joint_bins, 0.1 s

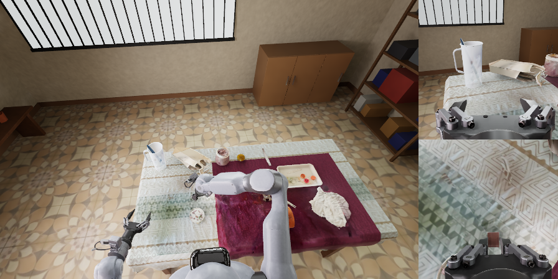R joints -128 -82 77 87 144 -33 16, 534 58 52, 24 20 -95, 64 -77 0, 20. L joints 101 -63 -72 -135 -40 35 21, 413 334 198, 92 -24 -30, -25 -97 2, 90. Camera -44 1 1193, 68 -4 -73, -9 -100 -2

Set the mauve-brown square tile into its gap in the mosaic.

128 128 129 140 139 142 140 49 128 128 128 128 128 128 128 255
